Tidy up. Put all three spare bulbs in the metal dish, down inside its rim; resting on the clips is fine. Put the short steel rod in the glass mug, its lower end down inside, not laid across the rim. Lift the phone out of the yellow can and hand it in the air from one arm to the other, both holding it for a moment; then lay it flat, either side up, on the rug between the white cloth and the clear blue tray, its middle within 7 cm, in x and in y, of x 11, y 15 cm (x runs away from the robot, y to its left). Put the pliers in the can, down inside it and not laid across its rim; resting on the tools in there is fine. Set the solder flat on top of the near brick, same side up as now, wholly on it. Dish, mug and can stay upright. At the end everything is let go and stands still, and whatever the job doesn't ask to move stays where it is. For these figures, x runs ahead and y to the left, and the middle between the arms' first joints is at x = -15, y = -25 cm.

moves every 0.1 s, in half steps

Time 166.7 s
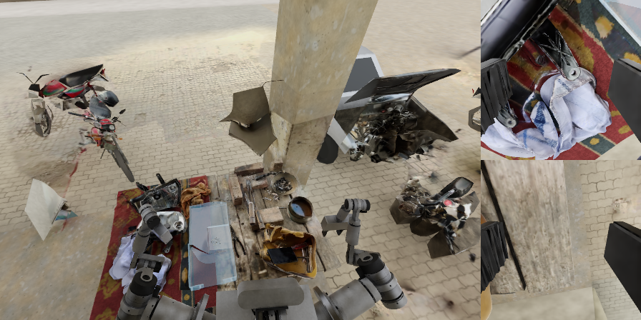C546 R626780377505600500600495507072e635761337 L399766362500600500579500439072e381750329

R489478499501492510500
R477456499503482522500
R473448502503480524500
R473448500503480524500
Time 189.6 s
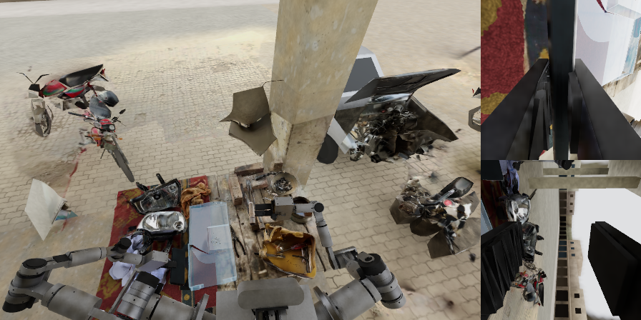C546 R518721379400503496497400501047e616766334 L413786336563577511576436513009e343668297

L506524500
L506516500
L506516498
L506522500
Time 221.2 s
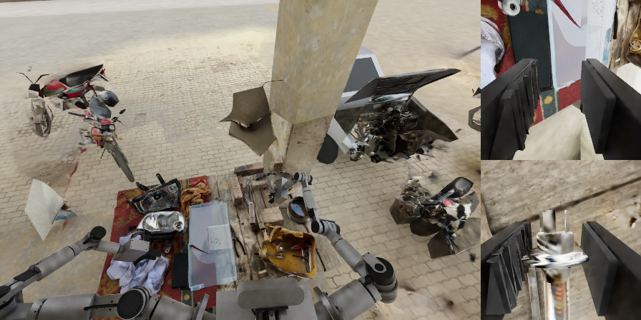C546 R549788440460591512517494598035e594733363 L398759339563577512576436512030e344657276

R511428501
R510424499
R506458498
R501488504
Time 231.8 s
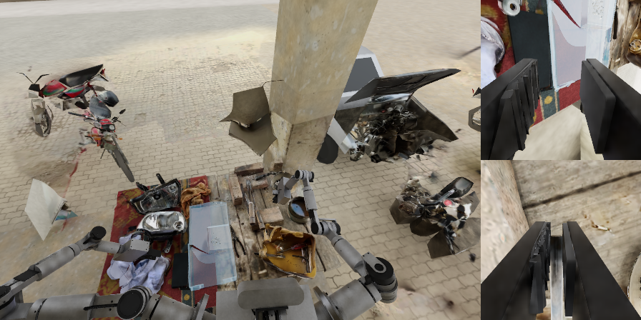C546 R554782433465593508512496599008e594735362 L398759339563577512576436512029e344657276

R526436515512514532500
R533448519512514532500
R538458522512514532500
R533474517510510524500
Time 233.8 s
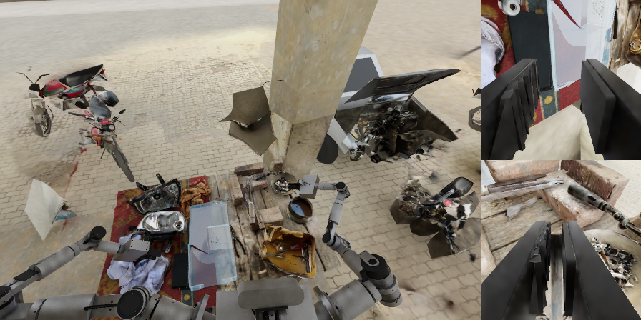C546 R576760445425552540542490590008e609749354 L398759339563577512576436512029e344657276

R523488512505506515500
R524490511507506515500
R516492510505504511500
R515496508503504510500
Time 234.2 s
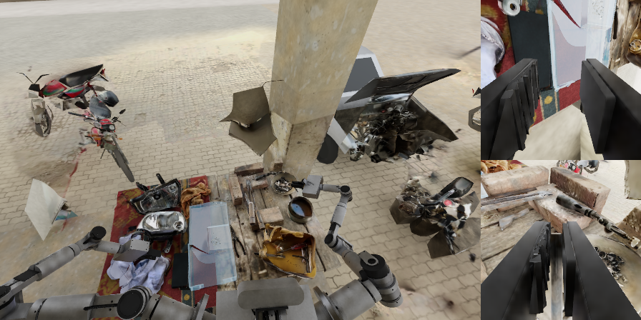C546 R581758448421541546547491588008e612751353 L398759339563577512576436512029e344657276

R523494512504506513500
R525494513504506513500
R523494512504506513500
R524496511504506513500
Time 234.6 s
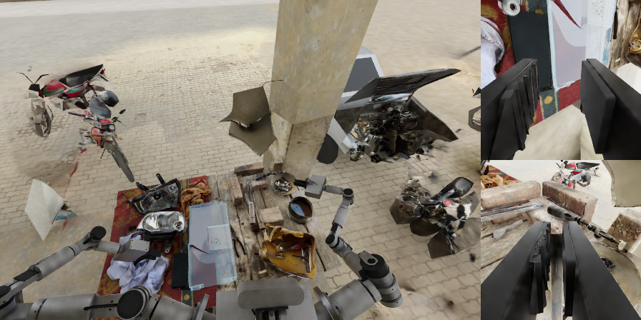C546 R586757450420531551551493585008e614751352 L398759339563577512576436512029e344657276

R524498511504506513500
R525498513504506513500
R523498512505504511500
R523498512506504513500
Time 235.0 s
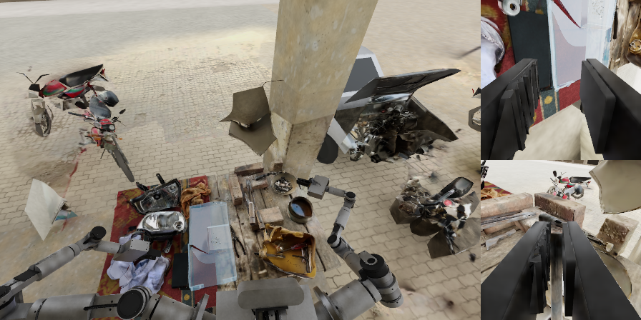C546 R590756453419523554555495583008e616751352 L398759339563577512576436512029e344657276

R523498514504506513500
R525498513504506513500
R522498510504504511500
R524504509504504511500
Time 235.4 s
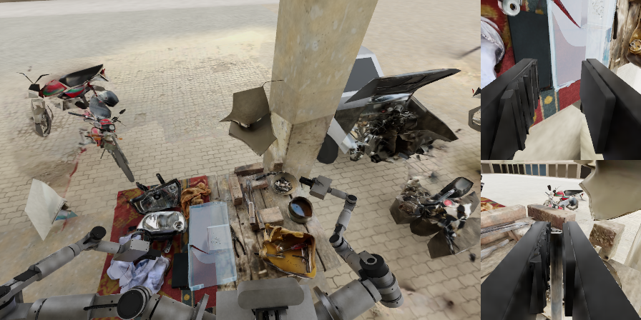C546 R596756456420512559559498581008e618751352 L398759339563577512576436512029e344657276

R524506511504504511500
R524508511504506511500
R514504506504504507500
R508514500
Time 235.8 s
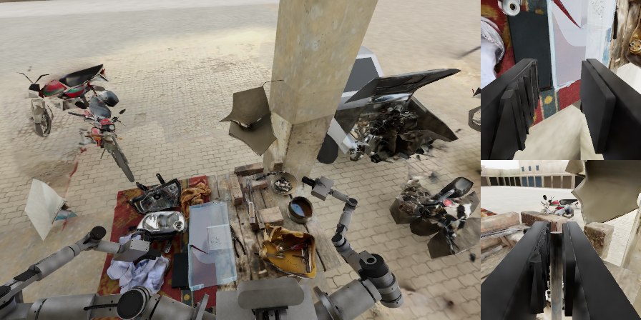C546 R600758457421505561561500579008e621751352 L398759339563577512576436512029e344657276

R508524498
R506518498
R503518497
R505524496
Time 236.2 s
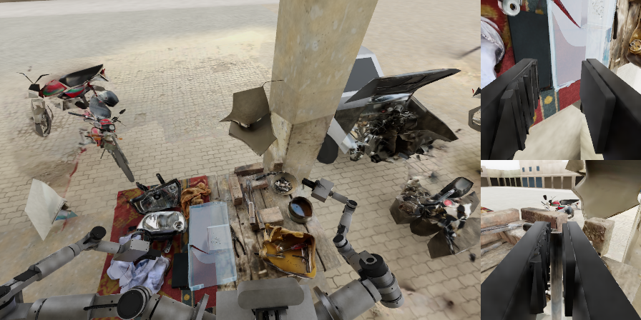C546 R601762457421505561561500579008e623751352 L398759339563577512576436512029e344657276

R503518497
R505518496
R505524496
R503518497
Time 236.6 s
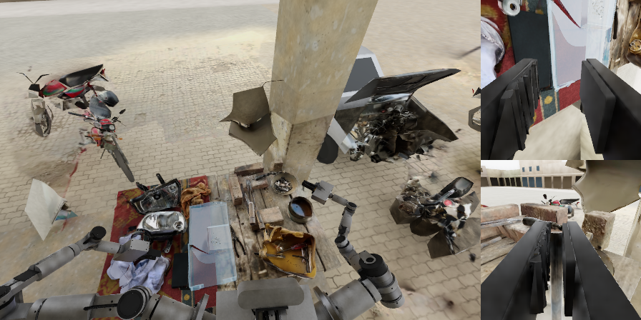C546 R602766456421505561561500579008e625752351 L398759339563577512576436512029e344657276

R503518497
R505524496
R505518496
R505518496
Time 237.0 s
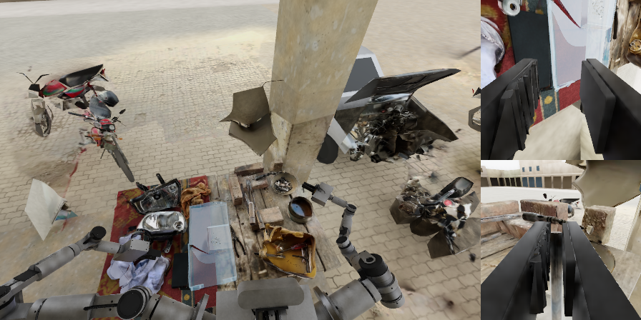C546 R603771456421505561561500579008e627752350 L398759339563577512576436512029e344657276

R505524496
R503518497
R502506499
hold
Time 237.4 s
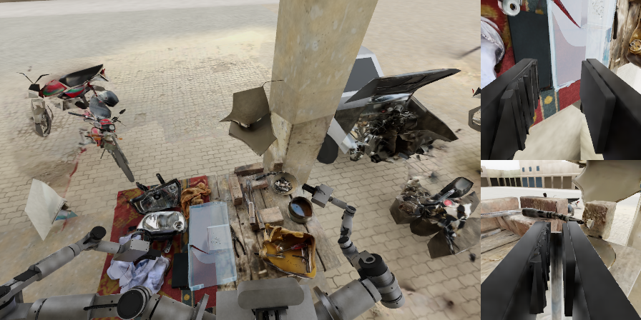C546 R603773455421505561561500579008e628752350 L398759339563577512576436512029e344657276

R500500500500500500514
R500500500501500502514
hold
hold
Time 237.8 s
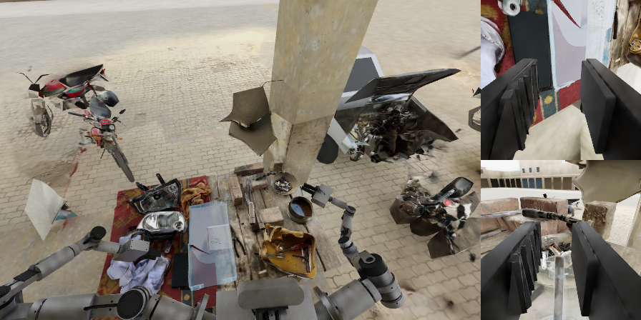C546 R603773455421504561561500579022e628752350 L398759339563577512576436512029e344657276

hold
hold
R500486500
R500470500
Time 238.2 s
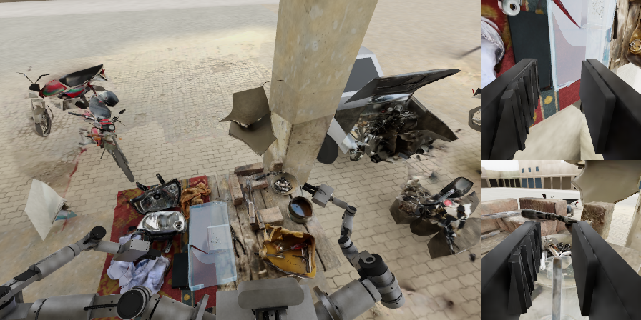C546 R604772455421505562562500579022e628752350 L398759339563577512576436512029e344657276

R500450500
R498436501
R505432496
R512430490
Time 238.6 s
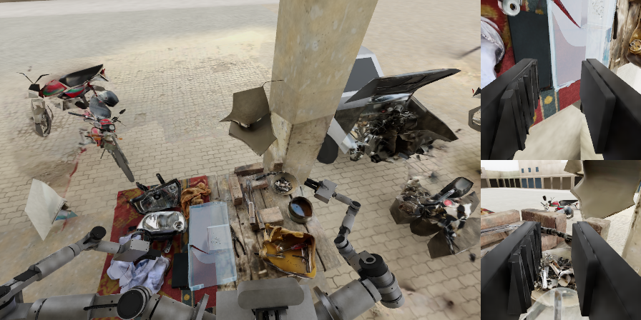C546 R605758454421505562562500579022e624752351 L398759339563577512576436512029e344657276

R509462495
R502490499
hold
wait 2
L500500500498498501500e500500500
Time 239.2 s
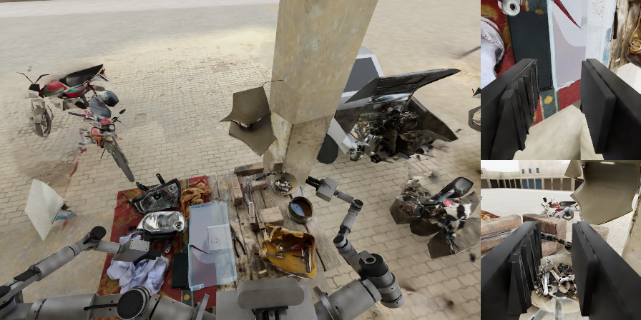C546 R605755454421504561561500579022e623752351 L398759339563577512576436513029e344657275

L501498502497494499500e499504496
L502498506496490495500e496514493
L503498510493486492500e491522490
L506496513491484490500e488530489
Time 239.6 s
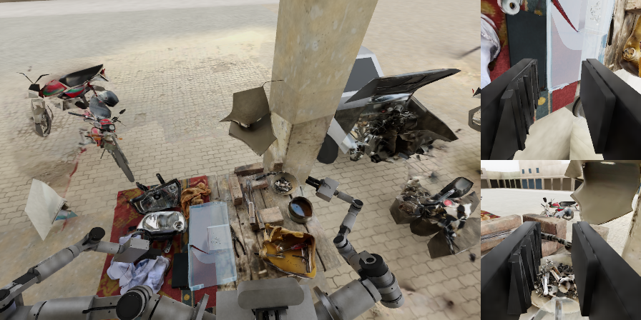C546 R605755454421504561561500579022e623752351 L398759340565575514571433522029e342660274

L509496516488480487500e488536487
L512496519486476483500e486542488
L515496521484476482500e486548488
L519496521481476479500e485556492
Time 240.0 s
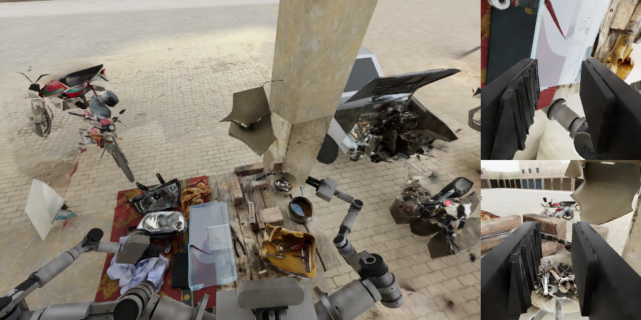C546 R605755454421504561561500579022e623752351 L400758343570569517559430539029e340668272

L525496526478476477500e485562498
L530496528476476476500e487568504
L535496531475478474500e488570510
L539496532473480473500e491572519
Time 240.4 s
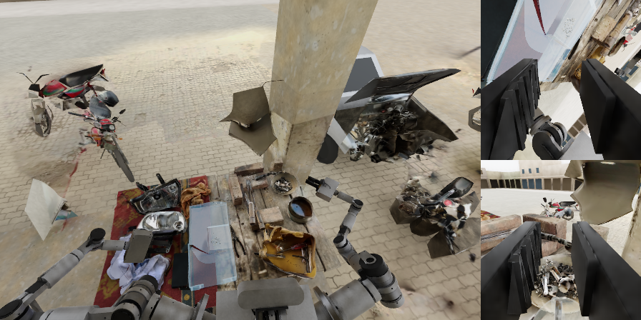C546 R605755454421504561561500579022e623752351 L408758349580557519534431564029e337684273

L546494532468484472500e494574527
L551492534468486472500e497574537
L556490537467490475500e501570544
L557488535466494477500e504564553
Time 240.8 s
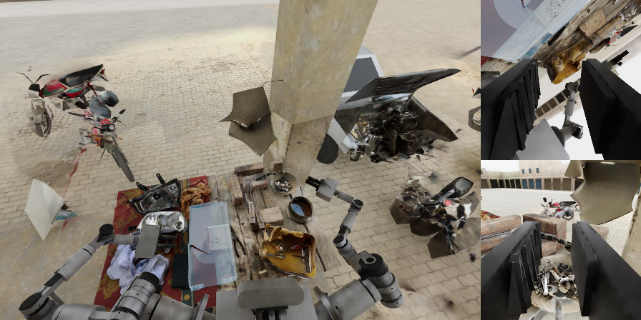C546 R605755454421504561561500579022e623752351 L418756356589544514514446583029e336699281

L561484535466496479500e508560558
L561484533467498483500e513552561
L563482533468502485500e516544566
L560478530469504489500e520536569
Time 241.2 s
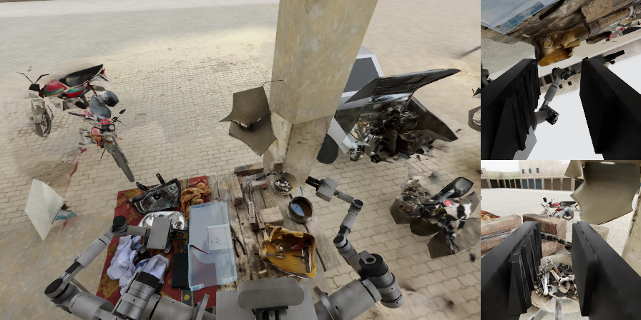C546 R605755454421504561561500579022e623752351 L431753362594535504507469595029e339710295

L557476528470504492500e521528567
L556478526473504494500e523522566
L551478524476506497500e523516562
L546478519477506499500e524510557
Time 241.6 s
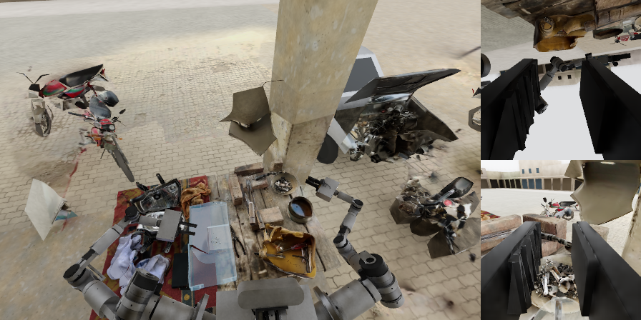C546 R605755454421504561561500579022e623752351 L443748367595531494510489599029e344714308

L541478519481504500500e522504550
L532482515484504501500e519500540
L526484511488504502500e515500533
L519488509492502502500e511498522
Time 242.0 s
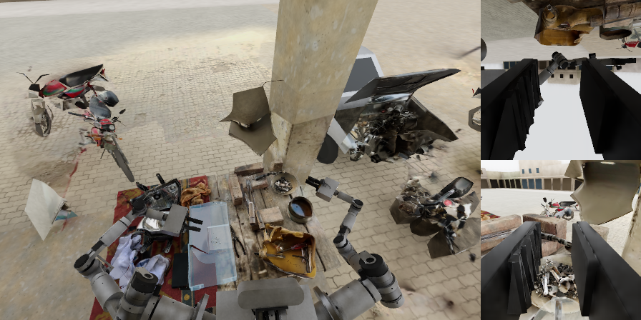C546 R605755454421504561561500579022e623752351 L449745370594530488512501599029e347715316

L510494505e506498513
L503498501e501500504
hold
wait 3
L504504501497500499500e504504505
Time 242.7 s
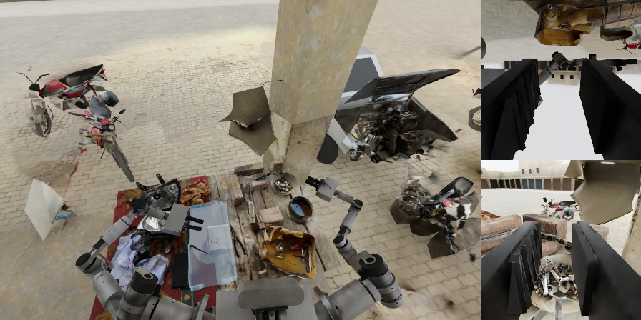C546 R605755454421504561561500579022e623752351 L450745370594531487513502599029e348715318

L515512502492502500500e510508513
L528524504489502504500e521514527
L545536505485504505500e531518540
L559546500479508507500e544520553
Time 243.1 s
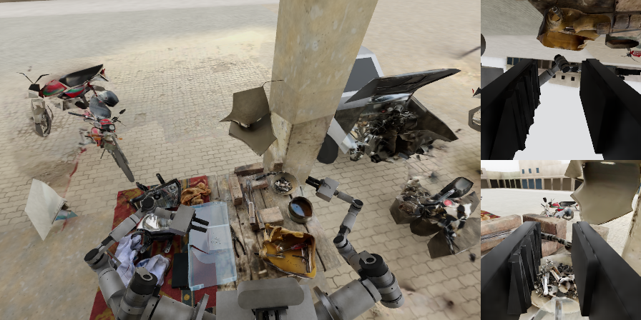C546 R605755454421504561561500579022e623752351 L457751371593531482515513598029e354718324

L573554498476510512500e556518564
L583562497474510517500e569514573
L590566493475512520500e581508579
L593570488477516528500e593498582
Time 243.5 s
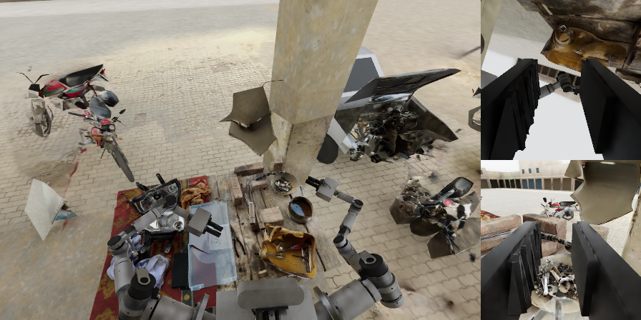C546 R605755454421504561561500579022e623752351 L475765370586539467519534592029e369720340

L592572486481516533500e605488582
L585574490487514540500e612476576
L574574496493514546500e623464571
L563568506500512548500e628452561
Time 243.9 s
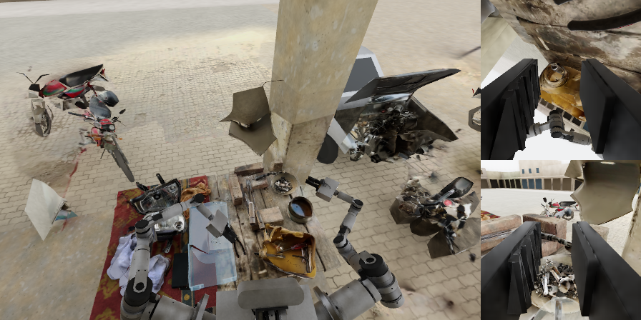C546 R605755454421504561561500579022e623752351 L492781368567559455515549586029e393714355

L548560521509508550500e628442548
L535550537516504552500e628436533
L522534552522502550500e624434520
L515518569529500547500e619434507
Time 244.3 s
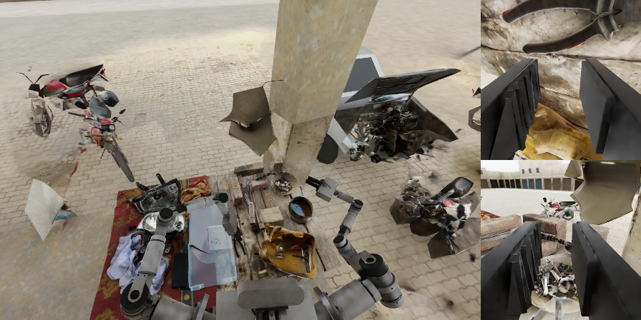C546 R605755454421504561561500579022e623752351 L499791377538585463499541591029e420702362

L509502581535496544500e610434497
L506484586535496537500e599440488
L503470583533494532500e584448482
L504464579533494525500e571454480
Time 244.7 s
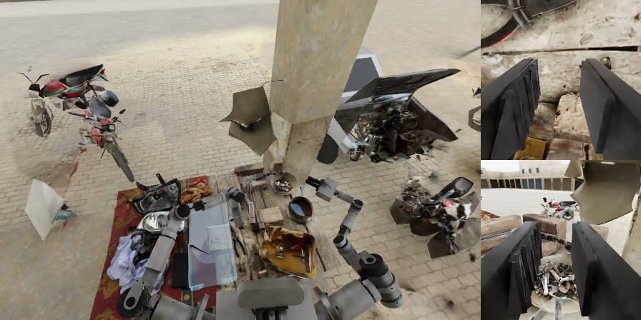C546 R605755454421504561561500579022e623752351 L500788394515598487487515598029e439690360

L503466564527496519500e555464481
L503468549521496514500e541474483
L501480529513498508500e520486492
L501492510e506494498
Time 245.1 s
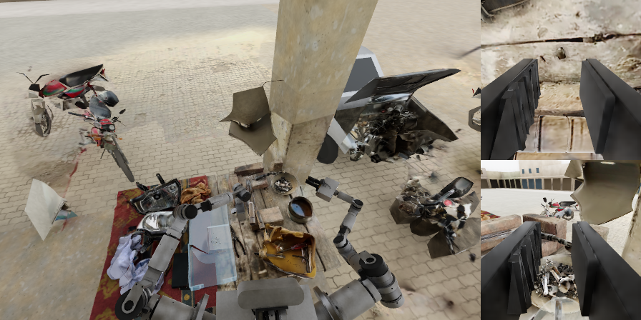C546 R605755454421504561561500579022e623752351 L500783403506600500484501599029e447685357

hold
hold
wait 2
L503526501499494498500e506520500
L505582503497480499500e524566495
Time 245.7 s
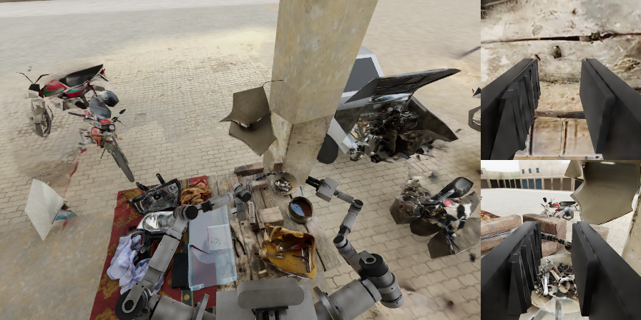C546 R605755454421504561561500579022e623752351 L501787404507600501479500598029e448688356

L503622497496470501500e537602484
L503604491496476501500e531586484
L501548491498492501500e512538492
L501512496
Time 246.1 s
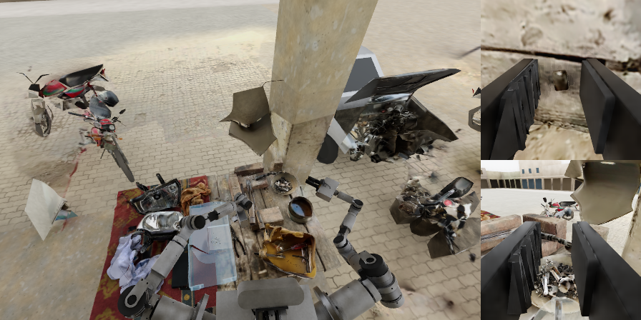C546 R605755454421504561561500579022e623752351 L501804403506600500467502594029e453702354

hold
hold
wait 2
L501500502
L503502501499498498500
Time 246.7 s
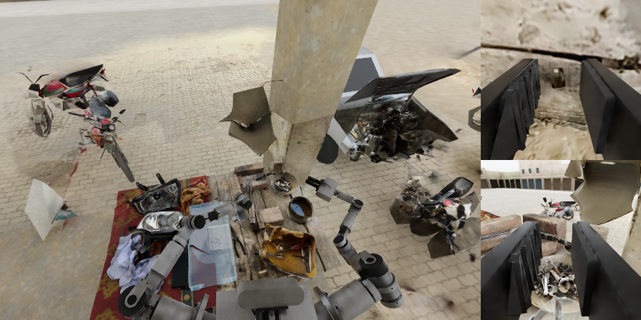C546 R605755454421504561561500579022e623752351 L501803403506600500467502594029e453702354

L504504501
L503502501
L503504501
L502506499
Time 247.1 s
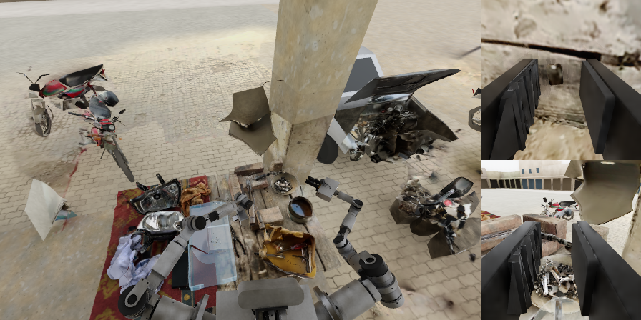C546 R605755454421504561561500579022e623752351 L502804404507600501466502594029e454703354

L501504497
L500504500
L500504500e515504493
L500504500e515502493
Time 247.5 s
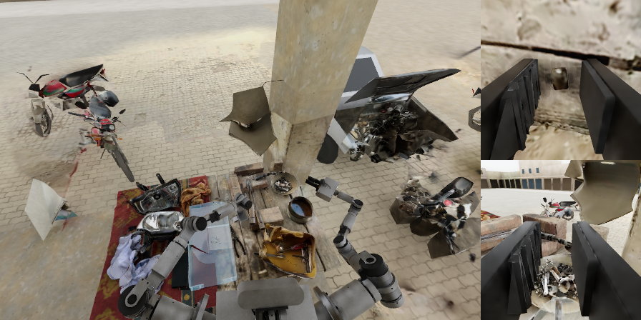C546 R605755454421504561561500579022e623752351 L502805403507600500466503594029e454703353

L499502503
L500504500
hold
L500504500
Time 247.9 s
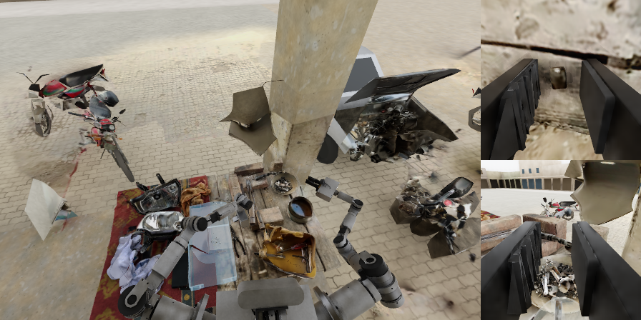C546 R605755454421504561561500579022e623752351 L502805403507600500466502594029e455703353

L500500500
L500500500
hold
hold
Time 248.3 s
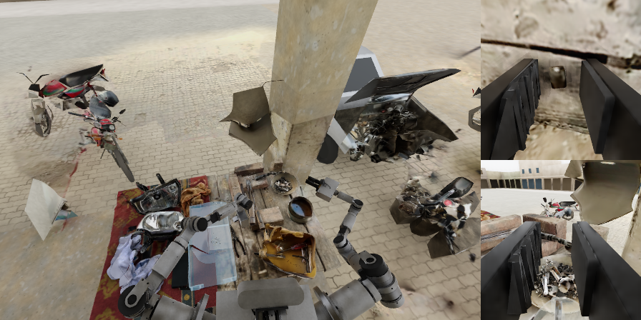C546 R605755454421504561561500579022e623752351 L502805403507600500466503594029e455704353

L500500500500500500495
L500500500500500500495
L500500500500500500494
L500500500500500500494
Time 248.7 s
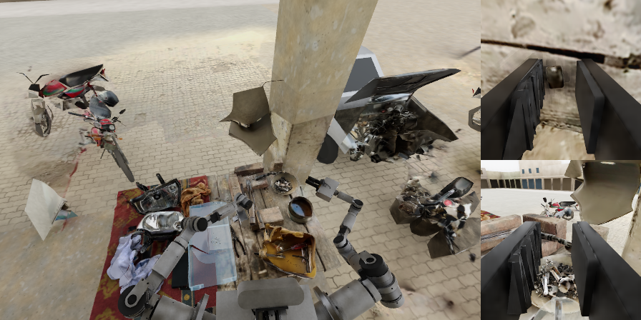C546 R605755454421504561561500579022e623752351 L502805404507600500466502594022e455704353

L500500500500500500494
L500500500500500500494
L500500500500500500494
L500500500500500500494
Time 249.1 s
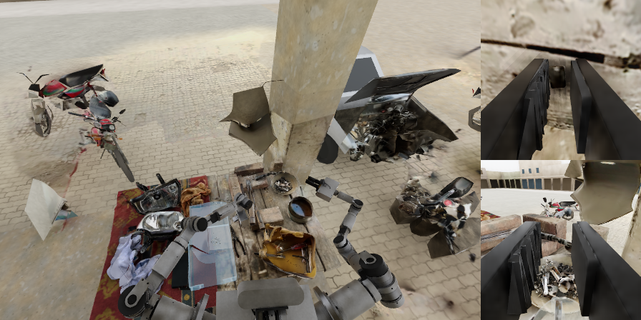C546 R605755454421504561561500579022e623752351 L502805404507600500466502594014e455704353

L500500500500500500495
L500500500500500500495
hold
hold
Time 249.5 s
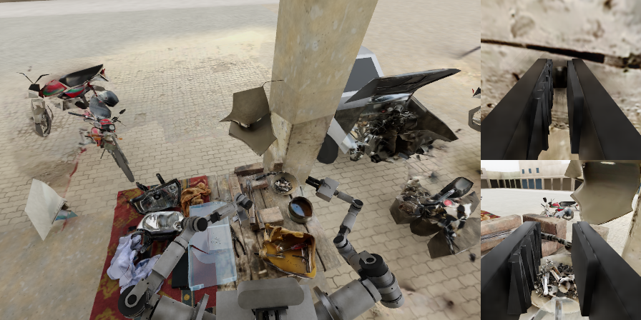C546 R605755454421504561561500579022e623752351 L502805404507600500466502594010e455704353

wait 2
L500482500
L498464501
L497448499
L497436503
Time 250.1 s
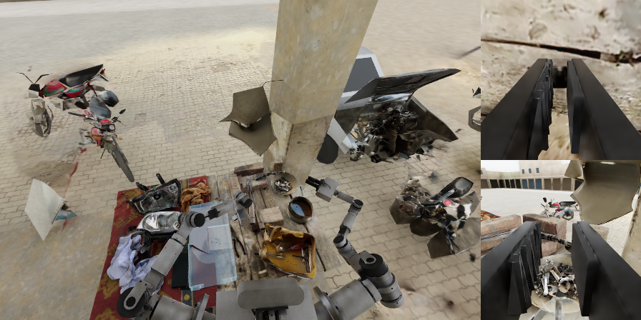C546 R605755454421504561561500579022e623752351 L502798403507600500466503594010e453695355

L497428503
L497424503
L497420503e494432495
L499418503e498434492
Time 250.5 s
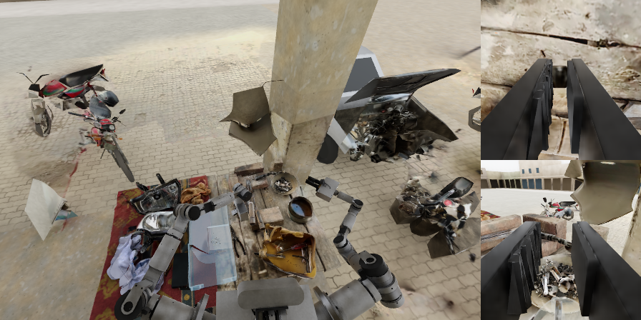C546 R605755454421504561561500579022e623752351 L502784403507600499466503594010e450684355

L495412506
L497410503
L499448503
L501484504
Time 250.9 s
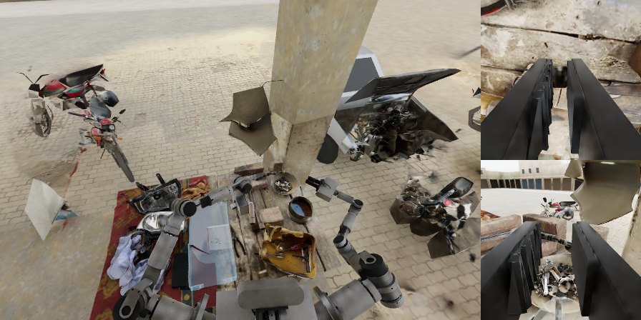C546 R605755454421504561561500579022e623752351 L501768404507600500466502594010e448673354

hold
hold
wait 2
L518504505504506499500e506506498
L567514515515518493500e525528494
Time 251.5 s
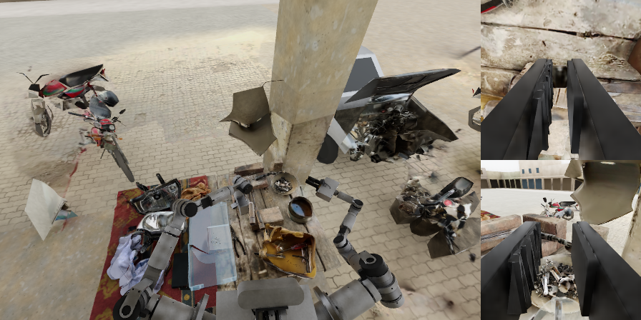C546 R605755454421504561561500579022e623752351 L504769405508600503470499595010e450676353

L625526518524532484500e543550489
L660530509529540478500e553568483
L662528496527536479500e555572476
L636522487521528481500e547564477
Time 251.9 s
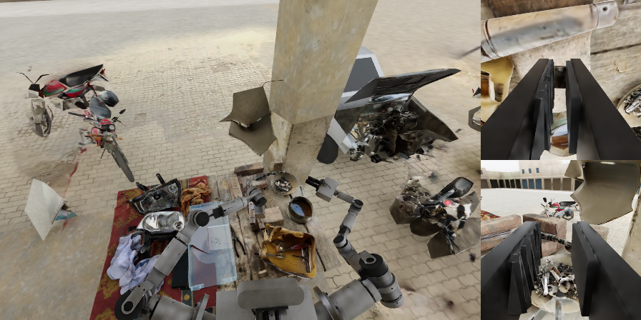C546 R605755454421504561561500579022e623752351 L535773407526595520493482598008e460688350

L583514485513518488500e527538485
L531506490505508496500e510514493
L506502498
hold
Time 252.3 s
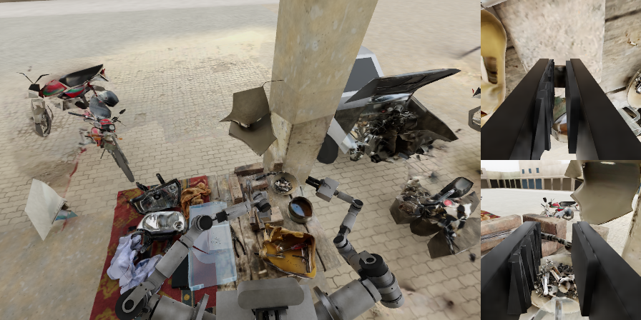C546 R605755454421504561561500579022e623752351 L542775406530593522498477597008e463692348

hold
hold
L502508499
L502518499
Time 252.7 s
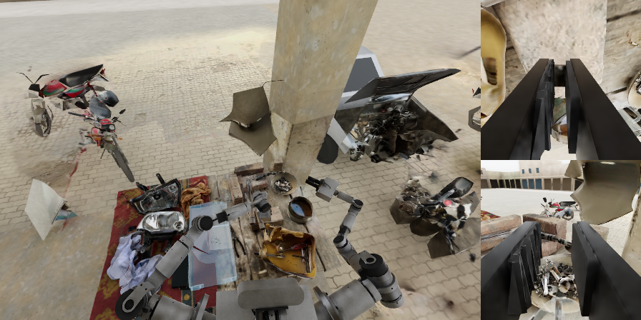C546 R605755454421504561561500579022e623752351 L543776406530593522498478597008e463693348

L499522498
L500522500
L500522500497498499500
L499522498
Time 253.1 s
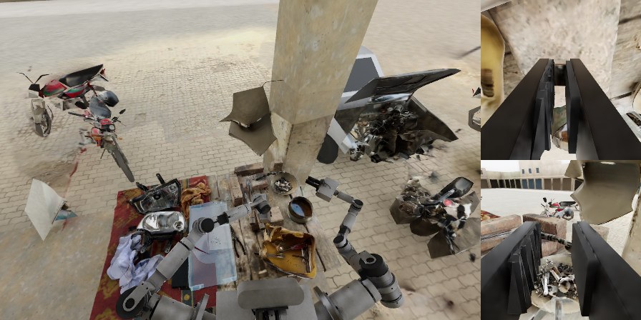C546 R605755454421504561561500579022e623752351 L543780406530593521498478598008e464696347

L499522498
L500522500
L500522500
L499522498
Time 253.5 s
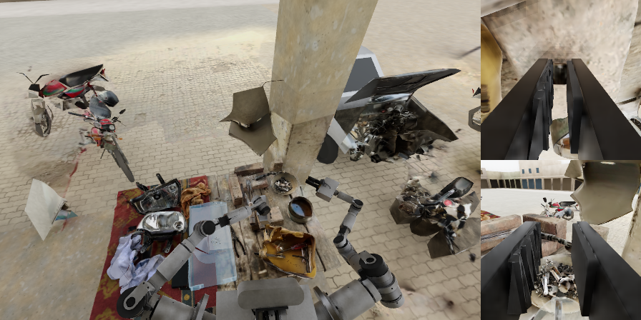C546 R605755454421504561561500579022e623752351 L543785405531593521497479598009e465699347

L499512498
L500504500
L500500500500500500511
L500500500500500500511
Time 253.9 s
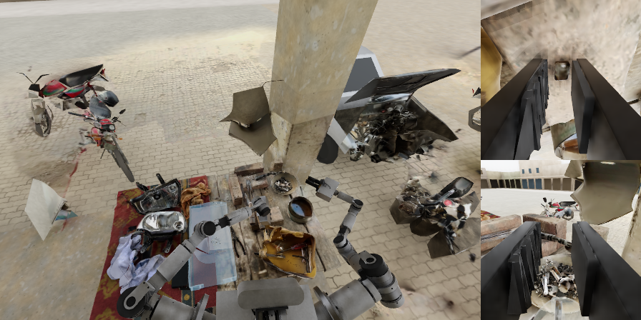C546 R605755454421504561561500579022e623752351 L543786405531593521498479598018e465700346

hold
hold
hold
hold
L497490499
